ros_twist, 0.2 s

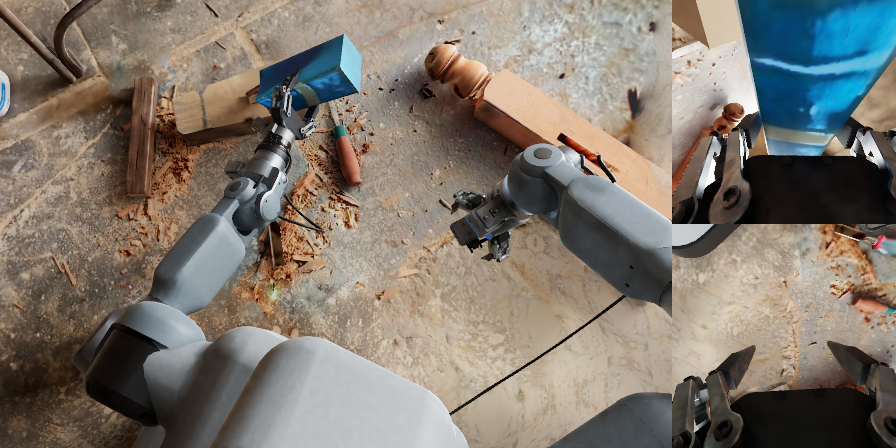R 398 -111 262, -17 10 -98, 54 84 0, 99. L 558 303 230, 98 5 -20, 14 59 80, 79. Camera 110 29 1431, 17 8 -98, 42 -91 0

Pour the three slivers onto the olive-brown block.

right_twist: {linear: {x: 0.000, y: 0.000, z: 0.000}, angular: {x: 0.00, y: 0.00, z: 0.00}}
right_gripper: {position: 0.100}
left_twist: {linear: {x: -0.004, y: 0.007, z: 0.025}, angular: {x: 0.00, y: 0.00, z: 0.00}}
left_gripper: {position: 0.055}
